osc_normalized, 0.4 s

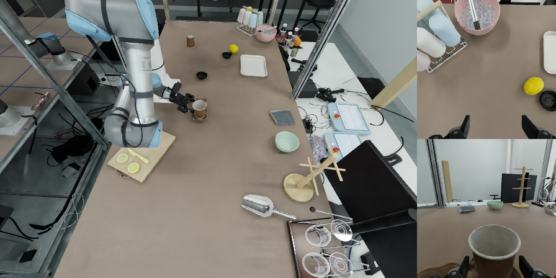R 295 -258 91, 92 -25 -30, -26 -97 1, 84. L 506 774 270, 15 2 -99, 3 -100 -1, 87. Camera 413 -1070 914, -3 57 -82, 100 6 1

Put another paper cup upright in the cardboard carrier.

[-0.051, 0.014, 0.008, 0.000, 0.000, 0.000, -0.91, 0.000, 0.000, 0.000, 0.000, 0.000, 0.000, -0.99]
